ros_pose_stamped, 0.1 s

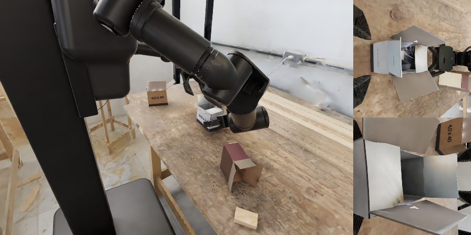R 419 -39 30, 1 85 -53, 100 -2 0, 78. L 420 105 122, -1 -77 -64, -100 1 0, 59. Camera -114 -754 576, 37 78 -51, 90 -43 0
right_pose: {position: {x: 0.4187, y: -0.0388, z: 0.0296}, orientation: {x: -0.625, y: -0.614, z: -0.344, w: 0.338}}
right_gripper: {position: 0.0781}
left_pose: {position: {x: 0.4203, y: 0.1051, z: 0.1222}, orientation: {x: 0.637, y: -0.645, z: 0.295, w: 0.303}}
left_gripper: {position: 0.0585}

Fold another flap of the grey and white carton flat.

right_pose: {position: {x: 0.4187, y: -0.0388, z: 0.0296}, orientation: {x: -0.624, y: -0.614, z: -0.345, w: 0.339}}
right_gripper: {position: 0.0718}
left_pose: {position: {x: 0.4204, y: 0.1103, z: 0.1376}, orientation: {x: 0.636, y: -0.646, z: 0.296, w: 0.301}}
left_gripper: {position: 0.0463}
